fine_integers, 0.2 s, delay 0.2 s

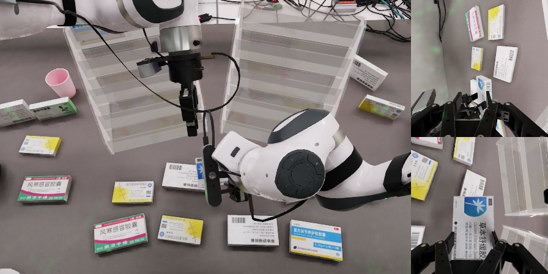R 289 -26 120, 43 26 -87, 88 11 46, 69. L 348 52 222, -64 -8 -76, 77 -1 -64, 51. Camera -23 2 799, 52 3 -86, 0 -100 -4
28880,-2559,11981,18594,22086,7321,6908,34778,5170,22170,-18220,-18638,7499,5073

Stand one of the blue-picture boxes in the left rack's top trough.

29645,2313,16843,17025,19478,9893,6930,34774,5173,22152,-18211,-18624,7525,5041
